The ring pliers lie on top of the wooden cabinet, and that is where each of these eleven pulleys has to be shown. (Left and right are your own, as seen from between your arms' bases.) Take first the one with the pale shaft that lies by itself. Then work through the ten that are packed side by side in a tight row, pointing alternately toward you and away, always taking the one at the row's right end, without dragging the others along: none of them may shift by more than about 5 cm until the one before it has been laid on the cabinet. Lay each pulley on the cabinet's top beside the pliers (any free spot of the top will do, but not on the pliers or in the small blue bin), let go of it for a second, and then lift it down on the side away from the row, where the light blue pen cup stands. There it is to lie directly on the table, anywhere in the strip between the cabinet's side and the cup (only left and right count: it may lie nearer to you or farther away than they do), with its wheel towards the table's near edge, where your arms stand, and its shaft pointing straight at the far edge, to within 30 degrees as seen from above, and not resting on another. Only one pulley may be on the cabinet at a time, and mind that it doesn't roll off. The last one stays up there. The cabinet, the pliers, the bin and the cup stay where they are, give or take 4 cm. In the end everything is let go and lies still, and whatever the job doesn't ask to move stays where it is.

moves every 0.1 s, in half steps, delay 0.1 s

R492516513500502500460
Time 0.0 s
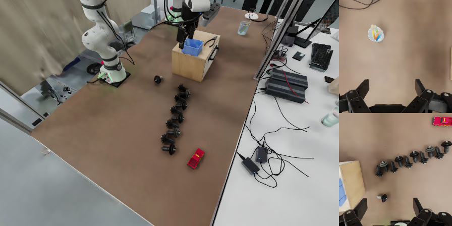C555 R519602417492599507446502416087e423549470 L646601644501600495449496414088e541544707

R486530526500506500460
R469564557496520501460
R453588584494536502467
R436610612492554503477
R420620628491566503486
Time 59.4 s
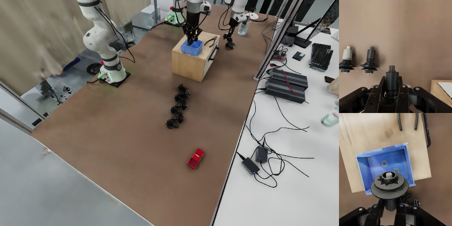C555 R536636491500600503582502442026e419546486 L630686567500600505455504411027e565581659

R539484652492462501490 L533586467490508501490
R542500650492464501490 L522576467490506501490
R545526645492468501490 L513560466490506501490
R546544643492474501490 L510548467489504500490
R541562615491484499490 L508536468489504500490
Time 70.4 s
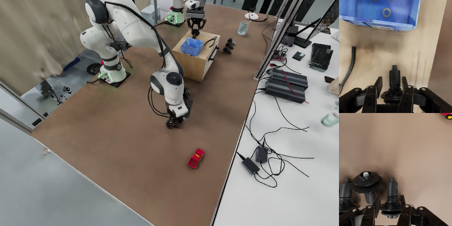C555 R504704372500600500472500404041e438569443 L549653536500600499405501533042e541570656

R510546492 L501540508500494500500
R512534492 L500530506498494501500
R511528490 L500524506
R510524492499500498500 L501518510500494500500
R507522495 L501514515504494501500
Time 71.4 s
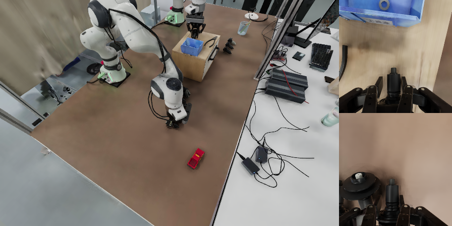C555 R504710372499600501472500404031e439572441 L549659536500600499405500532030e542570655

R511514494499500498468 L498508511503496501471
R511514494499500498469 L498506511503496501474
R509514497499500498469 L498506511503496501474
R506514498500500500472 L498506511503498501474
R506514498500500500474 L498506511
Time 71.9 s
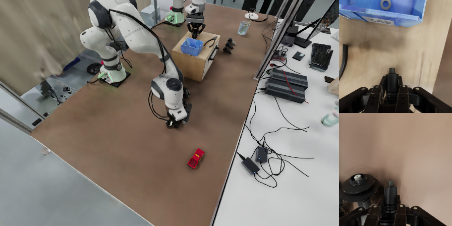C555 R504710372500600500472500404026e439573441 L549659536500600499405500530026e542570655

R506514498500500500474 L497506510
R506514498500500500474 L497506510
R506514498 L497506510
R506514498 L497506510
R506514498 L497506510
R506514498 L498506507
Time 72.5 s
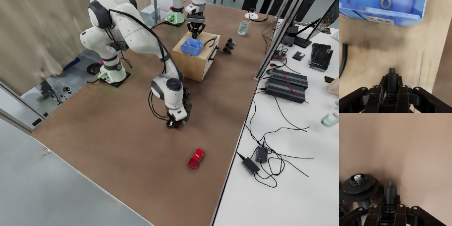C555 R504710372500600500472500404026e439573441 L549659537499600500405500530026e542570656

R506492498 L498494507
R506468498 L498480507
R507420502 L501464510
R506372504 L505448509502498499490
R508332533 L521428516499492498490
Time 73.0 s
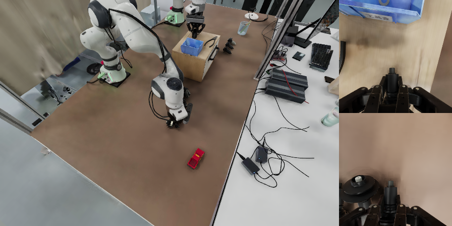C555 R506706371500600500472500404026e438570443 L549658539500600502405499530026e542569657

R511306560 L533410522497488499490
R516310600 L554412540496482499490
R519326631 L569420556496476501490
R518352659498506505490 L582444577494468502490
R516372671498508505490 L591464589495462504490
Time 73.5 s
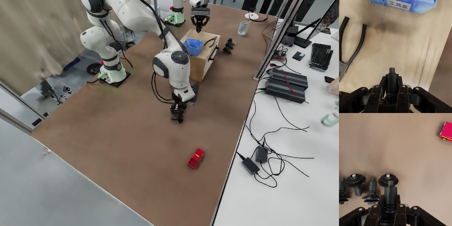C555 R514675384502600502474502403026e431559454 L559648547501600503402501518026e543563663

R513388674496508506490 L595486594494458502490
R509396671496508506490 L594498592492454501490
R509404669496508506490 L593510588492450501490
R507408665494508506490 L589516585490448501490
R509414664493508505490 L590520581489446500490
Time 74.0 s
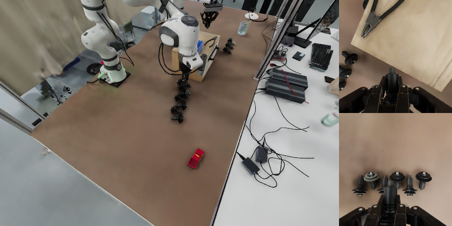C555 R524657417502600503473504404026e424550469 L579653566500600505401501489026e546556675

R511420664493508505490 L589522577489444500490
R513424663491508505490 L587524573489444500490
R515428662491508505490 L588526569489444500490
R519434661491510505490 L589530566489444498490
R522436658491510505490 L590532564489444498490
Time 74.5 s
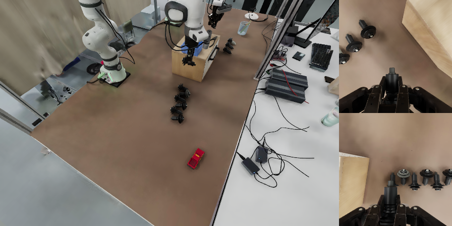C555 R532646450502600504473504404026e420547478 L597664585499600506411502455026e547552682

R527438656491510505490 L591536559489444498490
R533442654491510503490 L590538557489446498490
R537446652491508503490 L591542553489448498490
R541454653491508503490 L591548548488450496490
R548466653491508503490 L591558542488454496490
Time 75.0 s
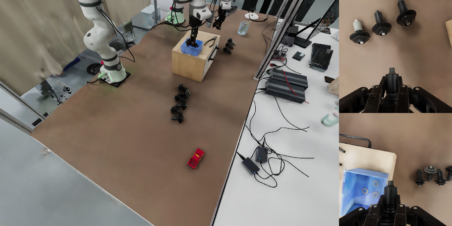C555 R540637484502600504473504404026e422547484 L613676603499600505431503428026e552553684

R554474653491510505490 L592568538489458498490
R556488652493510505490 L587578529490464497490
R560498653492510503490 L583586519490468497490
R561518650492510503490 L566582500490478495490
R561534648491510503490 L552578486490486495490
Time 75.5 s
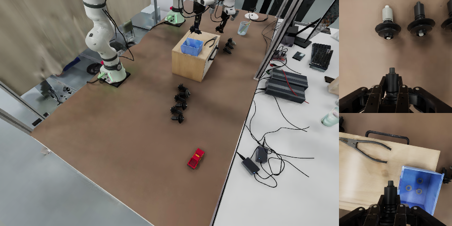C555 R549636517501600504472504404026e432552488 L625694616498600504449503414026e559557682

R553556621491510503490 L539562471492492494490
R546572594491510503490 L532548465492496494490
R534574549492508501490 L532534463492498494490
R528570518491508499490 L534524463492498494490
R521552499492508496490 L535514462492498494490
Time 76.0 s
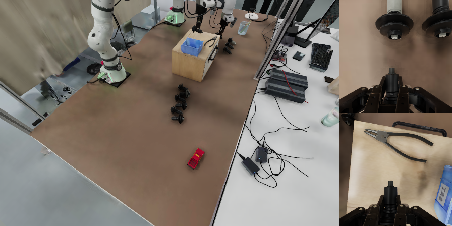C555 R555650537498600504472503404026e445560492 L625707617497600504451502413026e564562678

R516538490492508496490 L535508462492498494490
R511522490492508494490 L537504461492498494490
R506514487490508495490 L537500461492498494490
R504508486490508495490 L539498461492498494490
R501506485490508495490 L539496461492498494490
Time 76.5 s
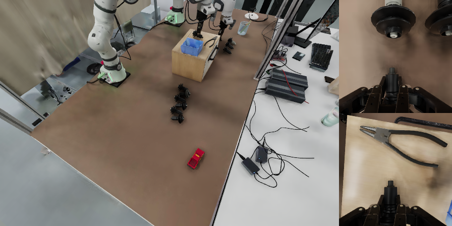C555 R557657538498600504471504404026e449563492 L625711617497600504451502413026e566564677

R502502487490506495490 L539496461492498494490
R501502485490506495490 L539496461492498494490
R501502485490506495490 L537496461492498494490
R501502485490506495490 L537496461492498494490
R501502485490506495490 L533496467494498496490
R501502485490506495490 L531496472494500496490
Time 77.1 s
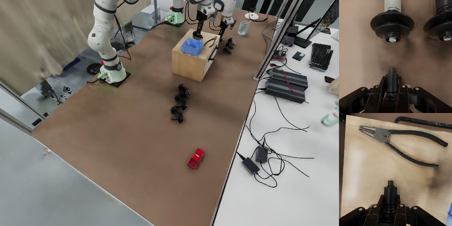C555 R557657538498600504470503405026e449563492 L626711615498600502452501412026e566565676

R500502487490506495490 L529496475496500495490
R497502491492504496490 L522496479
R497502491 L514496485
R497502491 L506496492
R497502491 L501496497
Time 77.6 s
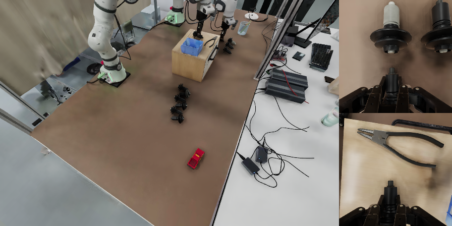C555 R557657537500600501468501405026e448563493 L630711612500600501452501412026e567566675

R497502491 L498496501
R497502491 L499496503
R497502491 L499496503
R497502491 L499496503
R497502491 L499496503
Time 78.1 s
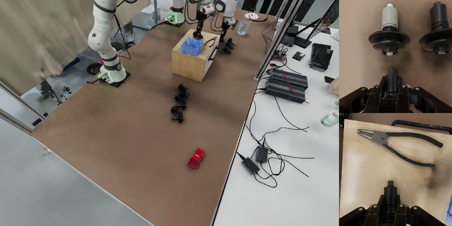C555 R557657537500600501468501405026e448562493 L630711612500600501452501412026e567566674

R497502491 L497496503
R497502491 L497496503
R497502491 L497496503
R497502491 L497496503
R497502491 L497496503
R497502491 L497496503
R497502491 L497496503
R497502491 L497496503
R497502491 L497498503
R497502491 L497498503
R497502491 L497500503
R497502491
R497502491
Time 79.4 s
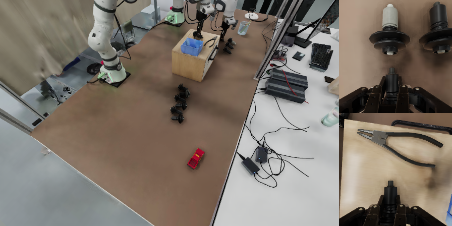C555 R557657537500600501468501405026e448562493 L630710612500600501452501412026e567566675

R497502491
R497502491
R497502491498500501522 L500500500500500500522
R497502491498500501522 L500500500500500500522
R497502491498500501522 L500500500500500500522
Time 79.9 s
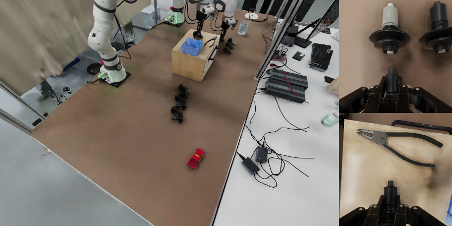C555 R557658536501600500468500405033e448562493 L629710612500600501452501412034e567566675

R495500498501500502514 L500500500500500500515
R496494508503498501505 L498502501500500500505
R497490510 L498504501
R497492510 L498504501
R497492510
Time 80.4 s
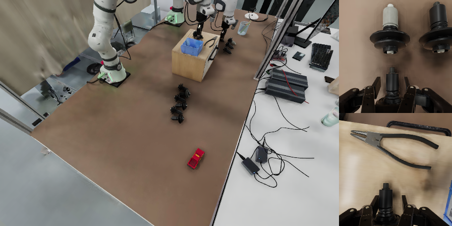C555 R557658535501600499468499405047e448562493 L629710612500600501452501412048e567566675

R497496510
R496498506
R497500503
hold
R498478501501500502494 L502486499500500500494
